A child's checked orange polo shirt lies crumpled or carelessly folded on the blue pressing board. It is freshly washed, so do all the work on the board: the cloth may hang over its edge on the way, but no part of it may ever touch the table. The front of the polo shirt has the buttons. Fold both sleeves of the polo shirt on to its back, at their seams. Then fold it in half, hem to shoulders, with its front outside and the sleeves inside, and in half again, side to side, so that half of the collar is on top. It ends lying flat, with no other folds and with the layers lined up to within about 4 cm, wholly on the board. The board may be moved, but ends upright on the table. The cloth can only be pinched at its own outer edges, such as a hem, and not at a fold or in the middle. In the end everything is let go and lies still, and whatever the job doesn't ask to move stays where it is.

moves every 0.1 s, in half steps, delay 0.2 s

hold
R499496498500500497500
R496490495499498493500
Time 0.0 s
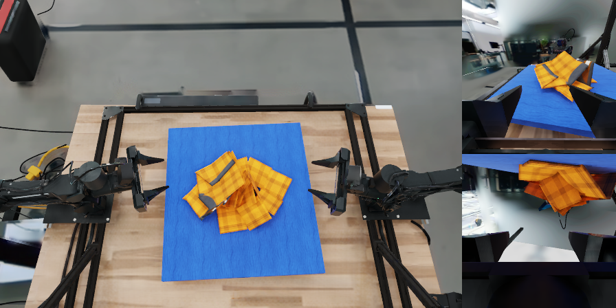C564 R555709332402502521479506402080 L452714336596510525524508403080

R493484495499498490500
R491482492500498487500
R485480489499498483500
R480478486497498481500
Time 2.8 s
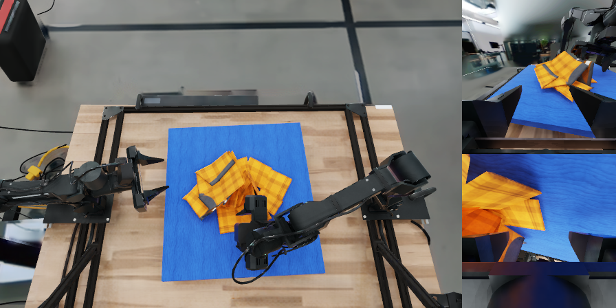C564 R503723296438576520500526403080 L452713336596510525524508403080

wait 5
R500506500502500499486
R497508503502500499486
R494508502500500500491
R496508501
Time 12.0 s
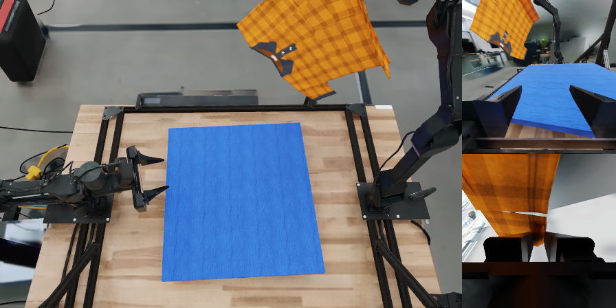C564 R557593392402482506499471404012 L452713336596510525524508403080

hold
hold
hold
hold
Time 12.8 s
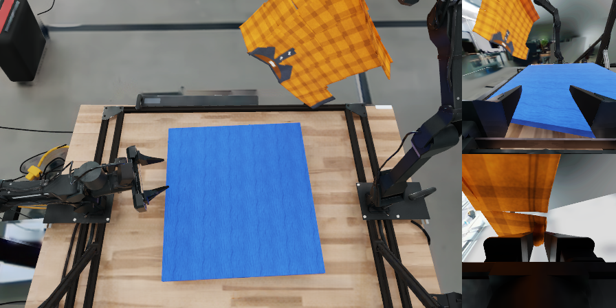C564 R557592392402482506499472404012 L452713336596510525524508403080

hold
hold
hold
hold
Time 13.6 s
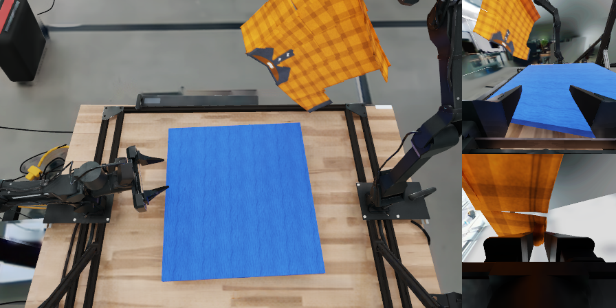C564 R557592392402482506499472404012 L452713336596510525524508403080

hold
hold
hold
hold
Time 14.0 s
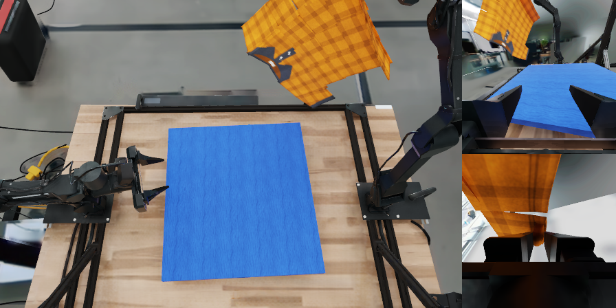C564 R557592392402482506499472404012 L452713336596510525524508403080

hold
hold
hold
hold
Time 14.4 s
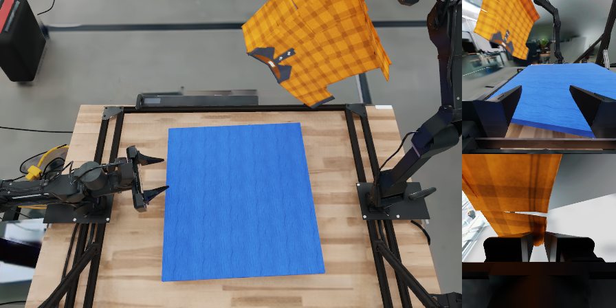C564 R557592392402482506499472404012 L452713336596510525524508403080

hold
hold
hold
hold
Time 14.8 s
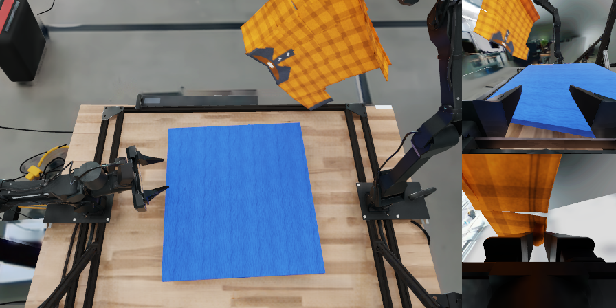C564 R557592392402482506499472404012 L452713336596510525524508403080

hold
hold
hold
hold
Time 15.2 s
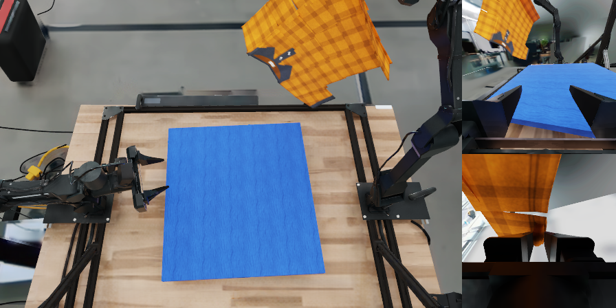C564 R557592392402482506499472404012 L452713336596510525524508403080

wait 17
R494506492499496498490
R474522472492488497490
R449544443484476493490
R434564417480466488490
R434580398476460484490
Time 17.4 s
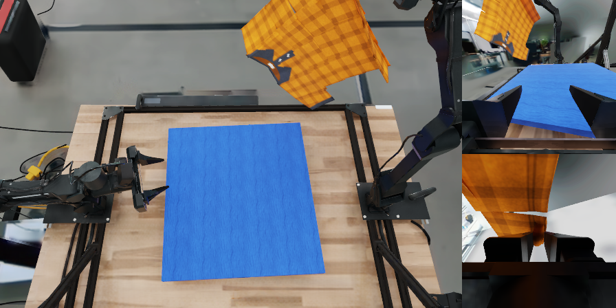C564 R554595387401484502504468405012 L452713336596510525524508403080

R444586388476460484490
R456584387479462484490
R469572408483470486490
R485546442489480491490
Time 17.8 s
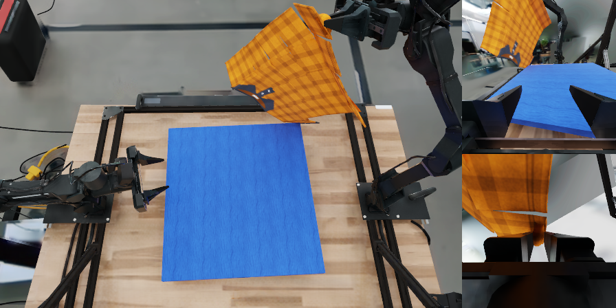C564 R541611366403492477524452415012 L452713336596510525524508403080

R496520477496492495490
R500504494
hold
hold
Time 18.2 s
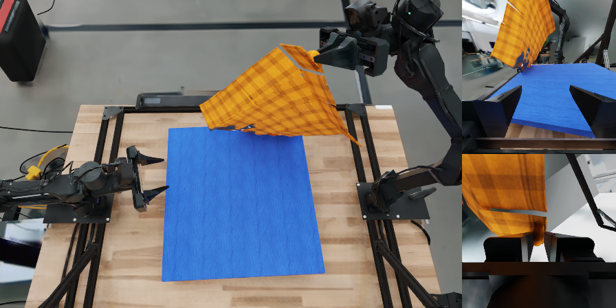C564 R538618356406495466531446422012 L452713336596510525524508403080

hold
hold
hold
hold
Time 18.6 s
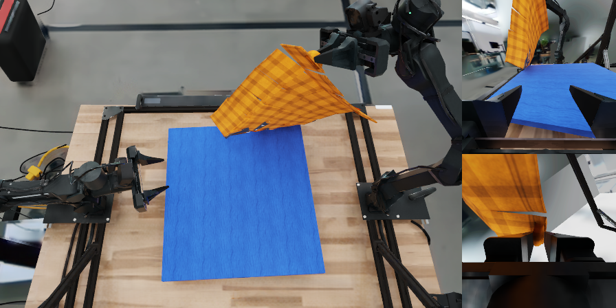C564 R538618355406496466530446422012 L452713336596510525524508403080

hold
R495502497
R480510488498500501490
R459524477496502501490
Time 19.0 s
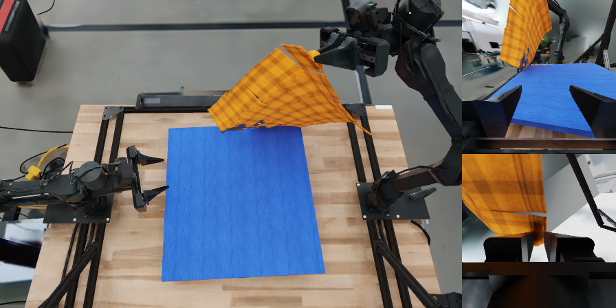C564 R538618355406496466531446422012 L452713336596510525524508403080

R442536463494502500490
R433548446493502498490
R430558431495504497490
R434568420496504495490
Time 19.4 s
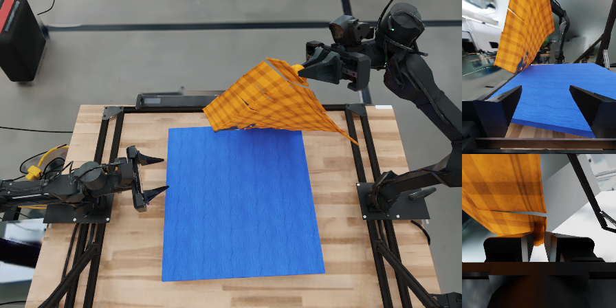C564 R529624349406495467530444423012 L452713336596510525524508403080

R444572413499504493490
R456574411501504492490
R469572414503502492490
R480564425505502493490
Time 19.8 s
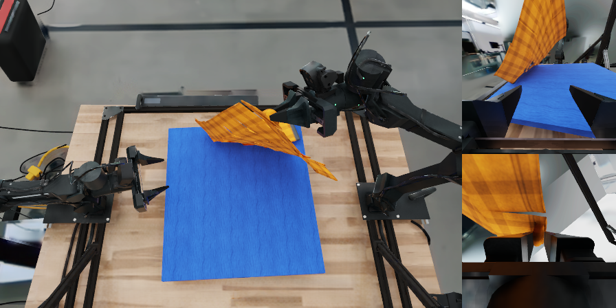C564 R517638331405499469526442423012 L452713336596510525524508403080

R489550441503502495490
R497528466
R498510488
R499504498
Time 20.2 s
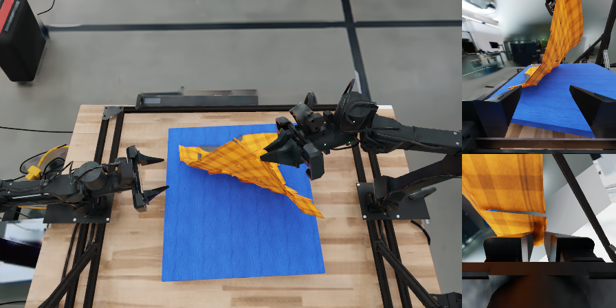C564 R514649317405504470522443421012 L452713336596510525524508403080

hold
hold
hold
hold
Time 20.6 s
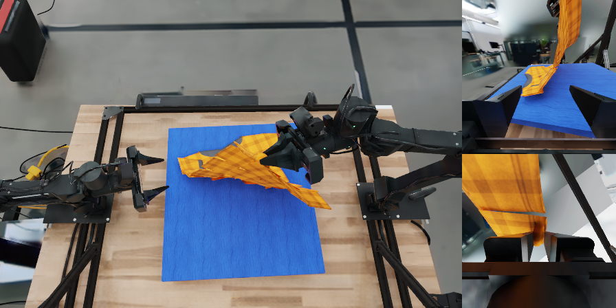C564 R514650316405504471522443421012 L452713336596510525524508403080

hold
hold
hold
R493504498500500497490
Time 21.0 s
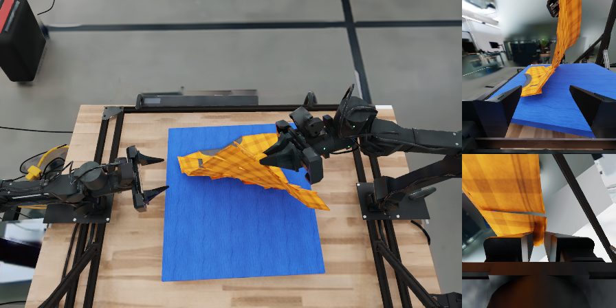C564 R514650316405504471522443421012 L452713336596510525524508403080

R474520491502500493490
R448540476504500486490
R425564461507498478490
R411586447509496471490
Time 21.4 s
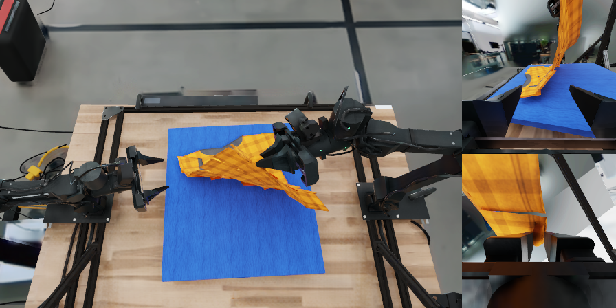C564 R510653315405508470520443420012 L452713336596510525524508403080

R405610431512496468490
R406630417515496466490
R414646405521494466490
R426658398524492466490
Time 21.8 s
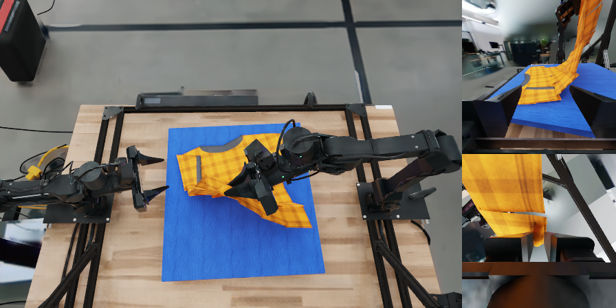C564 R493672303409529470511446416012 L452713336596510525524508403080

R442662395527492467490
R460656398528490471490
R479644408526490475490
R490624424523492481490
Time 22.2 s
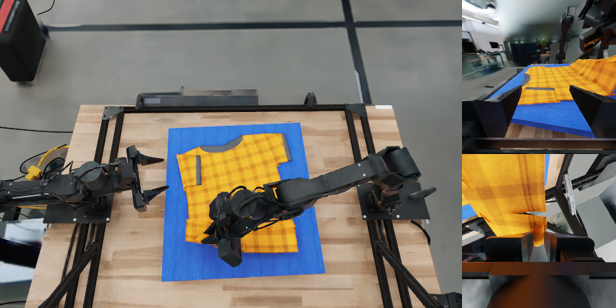C564 R481705282421554472505460409012 L452713336596510525524508403080

R497596444518494484490
R498556467512496492490
R500522487505498496490
R499504498
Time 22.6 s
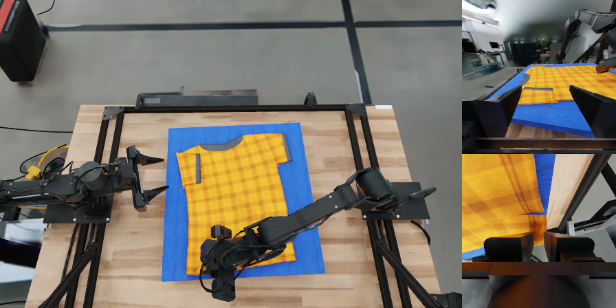C564 R480728268430568477506473404012 L452713336596510525524508403080

hold
hold
hold
hold
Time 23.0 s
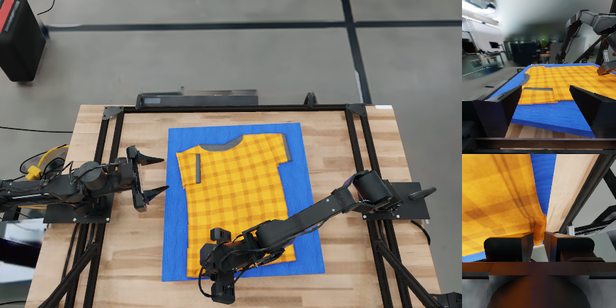C564 R480729268431569477506475403012 L452713336596510525524508403080

hold
R500498497500500500525
R500500500500500500525
R500498500500500500520
hold
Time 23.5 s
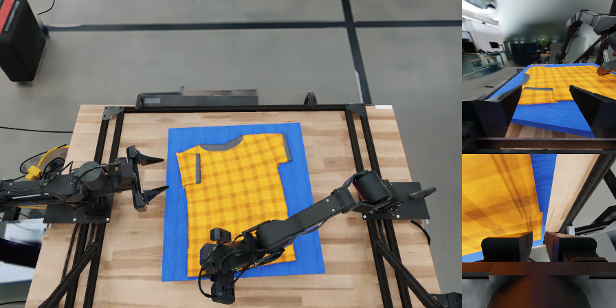C564 R480729268431569477506475403024 L452713336596510525524508403080

R539472512
R578448523503498500500
R596434529
R596434529503496500500
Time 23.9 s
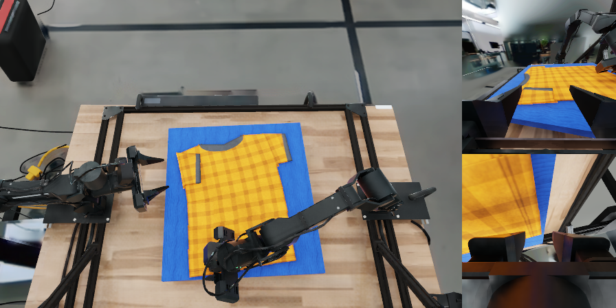C564 R484726269431569477507475403035 L452713336596510525524508403080

R595434532503494500500
R596432529503494500500
R596434529
R596434529503496500500
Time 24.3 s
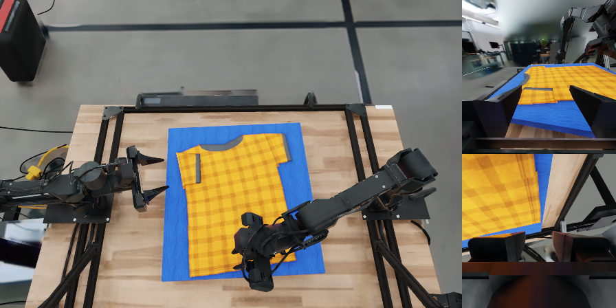C564 R503711275431569477510477403035 L452713336596510525524508403080

R596434529504496502500
R597434530504496502500
R596434529503494500500
R596434529503494500500
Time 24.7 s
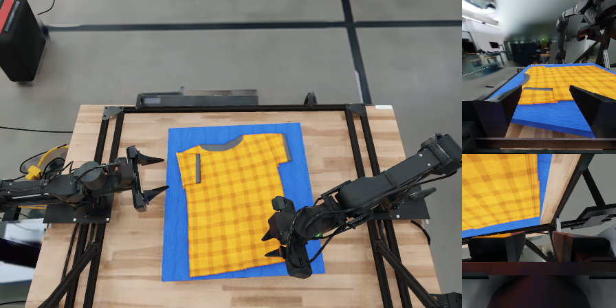C564 R522697280432569476513478403035 L452713336596510525524508403080

R596434529503494500500
R596432529503496500500
R597432530503496500500
R597432530504494502500
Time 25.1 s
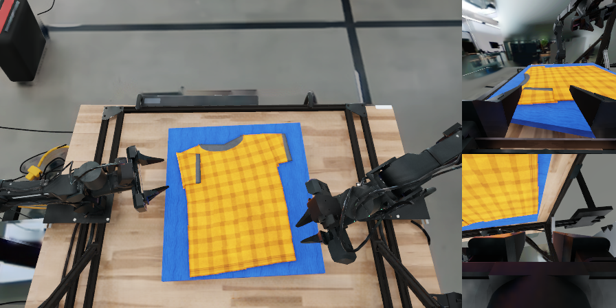C564 R541683286433569474517481403035 L452713336596510525524508403080

R597434530504494502500
R596432529504494502500
R558460519
R519486507
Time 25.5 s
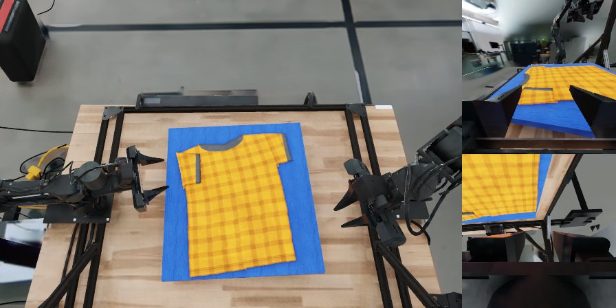C564 R560669292433569473521484404035 L452713336596510525524508403080

hold
hold
hold
hold
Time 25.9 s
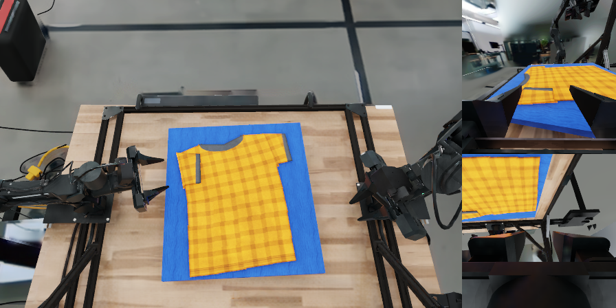C564 R565666293433569473522484404035 L452713336596510525524508403080

R493504504500506497500
R474520509500518494500
R449540520502536490500
R427564538502554487500
R415582557504568486500
R413598577505580485500
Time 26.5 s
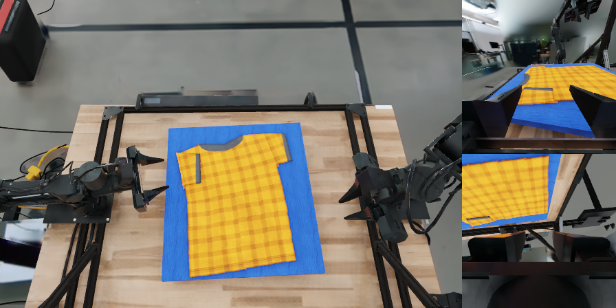C564 R558671296433573486504485401035 L452713336596510525524508403080

R420610600508588488500
R432618618511592491500
R453620630513592494500
R478616634514588498500
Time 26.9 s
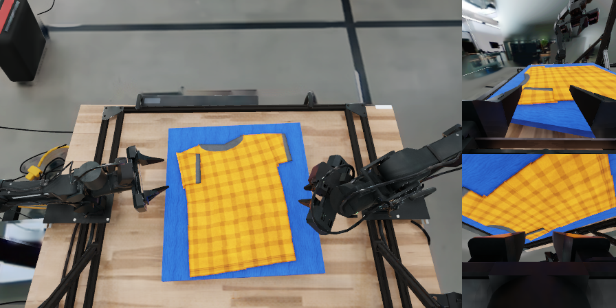C564 R542692314443578526450492414035 L452713336596510525524508403080

R501610633517582501500
R518600626518574500500
R531584610518564500500
R536566588517550501500
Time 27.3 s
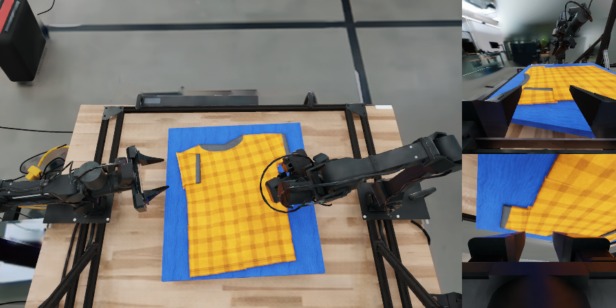C564 R539715340471574561410500457035 L452713336596510525524508403080

R530548563515536503500
R521528537510522502500
R509512513503508500500
hold
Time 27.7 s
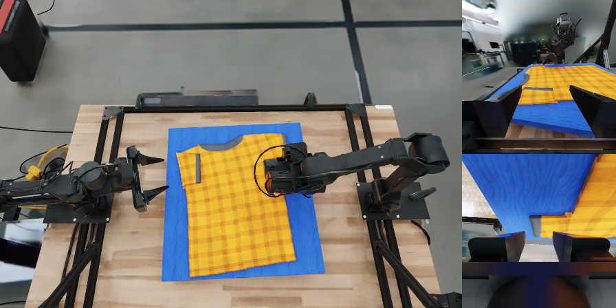C564 R545727357493566575401502488035 L452713336596510525524508403080

hold
hold
hold
R500502503
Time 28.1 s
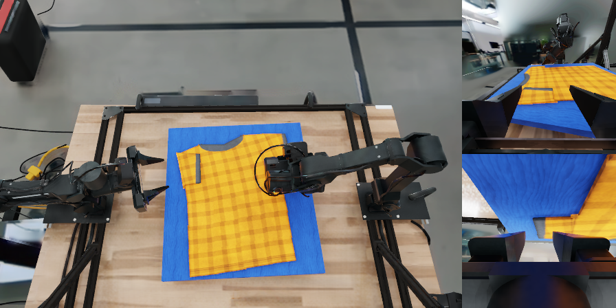C564 R546728358494565576400502490035 L452713336596510525524508403080

R500504506
R500508506
R500508506
R500510503
R500510503
